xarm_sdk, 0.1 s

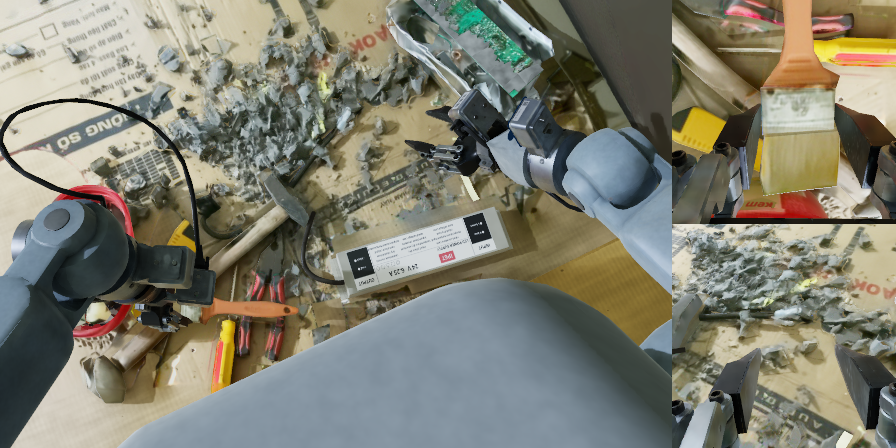R 417 -285 133, 66 38 -64, 50 -87 0, 51. L 339 94 95, -10 -18 -98, -88 48 0, 45. Camera 82 1 1189, 24 -11 -96, -43 -90 0
right.set_servo_cartesian([417.0, -285.3, 132.6, -179.8, -49.9, 29.9])
right.set_gripper_position(425)
left.set_servo_cartesian([338.5, 94.0, 95.3, -179.9, -12.0, -118.9])
left.set_gripper_position(381)

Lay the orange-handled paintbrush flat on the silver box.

right.set_servo_cartesian([417.3, -285.3, 132.6, -179.7, -49.9, 29.9])
right.set_gripper_position(417)
left.set_servo_cartesian([339.9, 95.5, 95.6, -179.8, -11.7, -118.8])
left.set_gripper_position(261)
